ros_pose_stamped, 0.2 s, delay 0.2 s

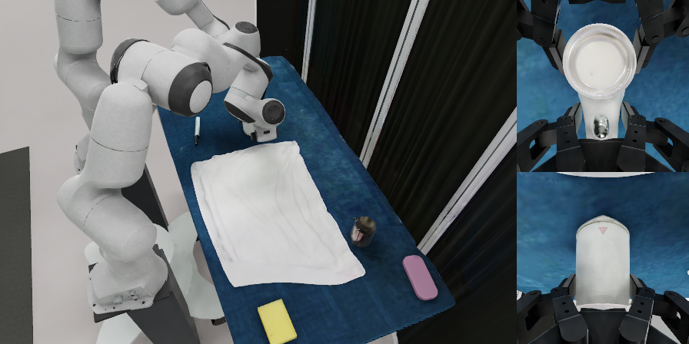R 498 188 74, 6 71 -70, -100 9 0, 60. L 503 250 69, 0 0 -100, -100 9 0, 47. Camera 160 -769 1055, 21 57 -79, 94 -35 0
right_pose: {position: {x: 0.4981, y: 0.1876, z: 0.0742}, orientation: {x: -0.624, y: 0.680, z: 0.260, w: 0.283}}
right_gripper: {position: 0.0595}
left_pose: {position: {x: 0.5030, y: 0.2500, z: 0.0690}, orientation: {x: -0.675, y: 0.738, z: 0.000, w: 0.002}}
left_gripper: {position: 0.0465}

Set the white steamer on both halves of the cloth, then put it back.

right_pose: {position: {x: 0.4982, y: 0.1872, z: 0.0737}, orientation: {x: -0.624, y: 0.681, z: 0.260, w: 0.283}}
right_gripper: {position: 0.0845}
left_pose: {position: {x: 0.5030, y: 0.2487, z: 0.0714}, orientation: {x: -0.675, y: 0.738, z: 0.001, w: 0.002}}
left_gripper: {position: 0.0724}
